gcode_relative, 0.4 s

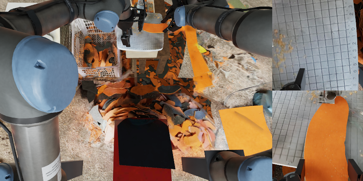R 711 -182 15, -5 61 -79, 100 7 0, 57. L 622 4 24, -3 -13 -99, -99 16 1, 68. Camera 74 -9 758, 35 -2 -94, -2 -100 1

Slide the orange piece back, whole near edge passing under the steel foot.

T1 G91 G1 X-11.8 Y-10.8 Z-0.1 A-0.7 B0.1 C1.9 S47.1
T2 G91 G1 X0.3 Y2.3 Z0.3 A-8.9 B1.4 C-0.2 S68.1
